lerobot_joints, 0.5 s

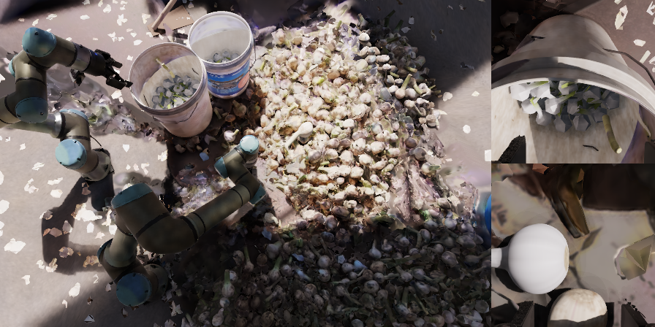R joints 98 -54 89 -125 -91 39, 641 -81 15, -1 0 -100, 49 87 -1, 68. L joints 72 -126 111 -103 -83 -14, 374 361 426, 48 -2 -88, 3 100 -1, 88. Camera 448 -375 1352, 14 23 -96, 86 -52 0
{"right_j1.pos": 98.2, "right_j2.pos": -53.6, "right_j3.pos": 88.9, "right_j4.pos": -125.3, "right_j5.pos": -90.6, "right_j6.pos": 38.7, "right_grip.pos": 78, "left_j1.pos": 72.1, "left_j2.pos": -126.2, "left_j3.pos": 111.1, "left_j4.pos": -103.1, "left_j5.pos": -83.3, "left_j6.pos": -14.3, "left_grip.pos": 100}

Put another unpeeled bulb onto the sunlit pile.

{"right_j1.pos": 98.2, "right_j2.pos": -53.5, "right_j3.pos": 89.0, "right_j4.pos": -125.5, "right_j5.pos": -90.6, "right_j6.pos": 39.1, "right_grip.pos": 5, "left_j1.pos": 72.1, "left_j2.pos": -126.2, "left_j3.pos": 111.1, "left_j4.pos": -103.1, "left_j5.pos": -83.3, "left_j6.pos": -14.3, "left_grip.pos": 100}
